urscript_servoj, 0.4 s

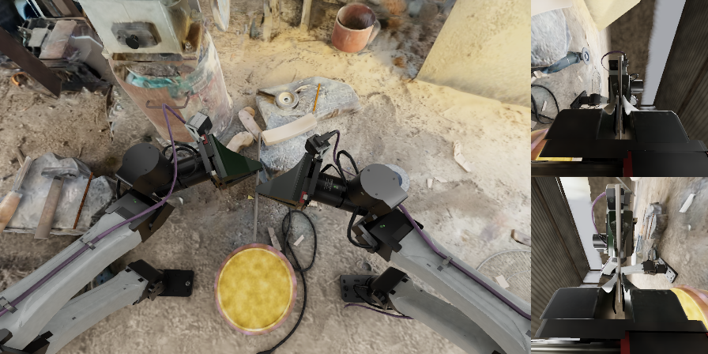R joints 39 66 39 28 -34 90, 196 8 293, 29 96 1, 0 1 -100, 5. L joints -29 67 40 27 38 -90, 243 27 293, 39 -92 1, -1 0 100, 6. Camera 66 -3 704, 35 2 -94, 3 -100 -1
servoj([0.6720, 1.1493, 0.6751, 0.4832, -0.6000, 1.5718]) # right
rq_move(239) # right
servoj([-0.4992, 1.1733, 0.7018, 0.4787, 0.6642, -1.5670]) # left
rq_move(239) # left

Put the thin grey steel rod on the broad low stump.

servoj([0.6778, 1.1524, 0.6658, 0.4898, -0.6060, 1.5781]) # right
rq_move(168) # right
servoj([-0.5000, 1.1718, 0.7056, 0.4675, 0.6594, -1.5692]) # left
rq_move(255) # left
